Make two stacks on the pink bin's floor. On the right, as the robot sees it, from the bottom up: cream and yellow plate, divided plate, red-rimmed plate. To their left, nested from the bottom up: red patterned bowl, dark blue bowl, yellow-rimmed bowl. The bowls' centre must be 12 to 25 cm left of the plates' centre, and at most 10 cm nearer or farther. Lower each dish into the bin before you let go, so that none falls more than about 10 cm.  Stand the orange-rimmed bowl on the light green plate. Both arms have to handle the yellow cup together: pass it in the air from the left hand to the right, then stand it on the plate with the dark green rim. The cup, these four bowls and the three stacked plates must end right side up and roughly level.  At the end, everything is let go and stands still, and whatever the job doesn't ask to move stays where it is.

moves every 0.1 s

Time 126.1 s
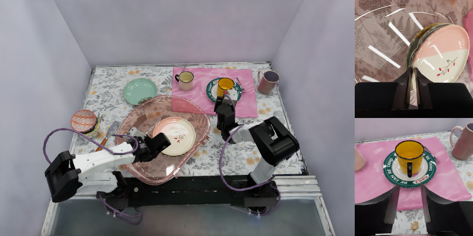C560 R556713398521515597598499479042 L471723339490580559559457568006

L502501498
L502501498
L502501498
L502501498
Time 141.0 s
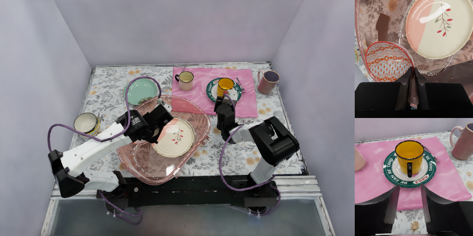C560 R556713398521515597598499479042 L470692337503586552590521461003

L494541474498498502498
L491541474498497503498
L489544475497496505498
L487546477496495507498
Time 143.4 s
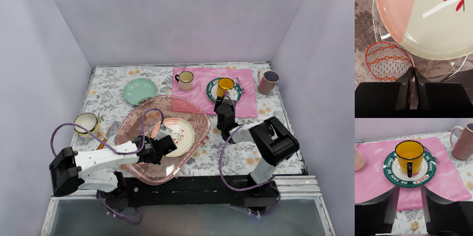C560 R556713398521515597598499479042 L468723326497588548590523464003

L491506494497499504498
L495500496
L495499496
L495499497
L495499497
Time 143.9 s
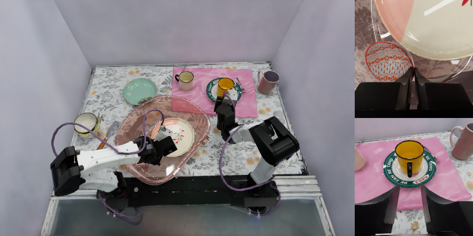C560 R556713398521515597598499479042 L467724326496588547590524464003

L495499497
L497499498
hold
hold
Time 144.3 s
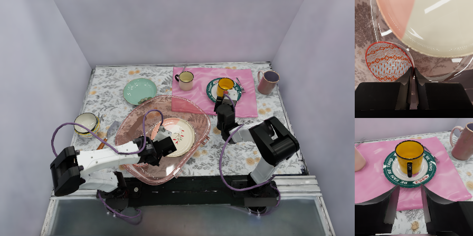C560 R556713398521515597598499479042 L466724325494589546590524464003

L501499502
L501499502
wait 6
L501497503
L501495505
L501496507
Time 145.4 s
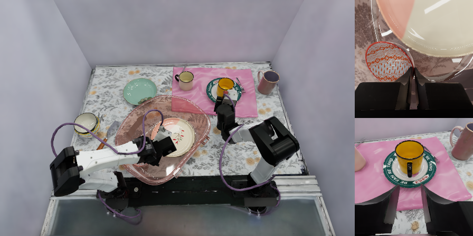C560 R556713398521515597598499479042 L466724325495589546590524463003

L501496510
L502496510
L503498510
L504500509
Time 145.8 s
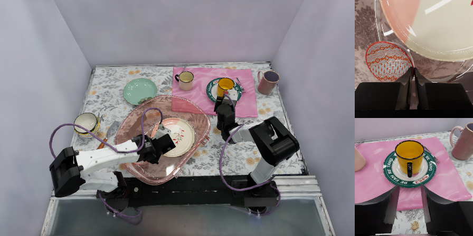C560 R556713398521515597598499479042 L465724327494588546590525464003

L504500507
L504500505
L504501503
L504501502
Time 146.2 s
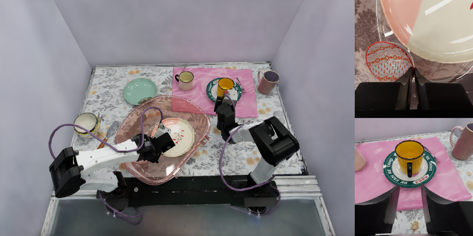C560 R556713398521515597598499479042 L465723328495588547590525463003

L504501502
L503501502
L503501501
L502500501
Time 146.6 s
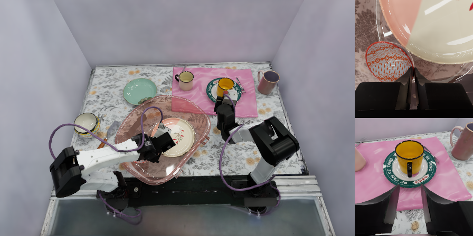C560 R556713398521515597598499479042 L465724328495588546590524463003

L502499501
L502499501
L502499501
L502499501
L502499501
L502499501
L502499501
L502499500
L502499500
L502498500500500499520
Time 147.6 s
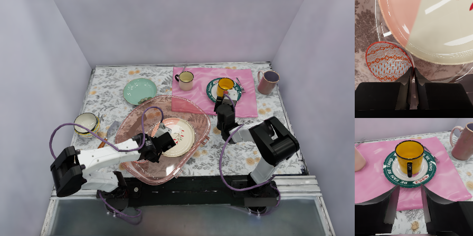C560 R556713398521515597598499479042 L466724329495589546590525463004

L502498500500500499520
L502495500500500500518
L501494498
L502475497500498500500
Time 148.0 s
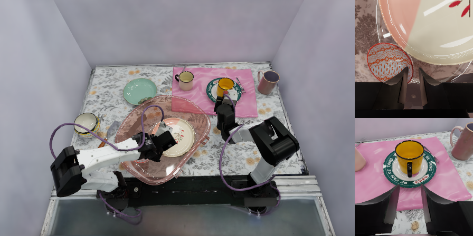C560 R556713398521515597598499479042 L468722330497588547590523463022

L502457495500497501500
L489449502500492501500
L473452506500489501500
L455468509498488504500
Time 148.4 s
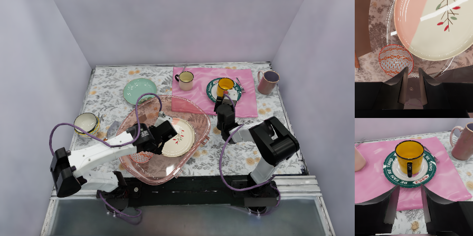C560 R556713398521515597598499479042 L469706333499587550594518471022

L448476510498489504500
L452479510498492503500
L458481510498495502500
L461482511498497501500
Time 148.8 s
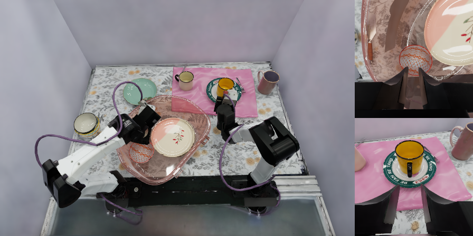C560 R556713398521515597598499479042 L455699340491586550597518485022

L463483511498498501500
L464483511498498500500
L466483511498498499500
L466484512499498499500
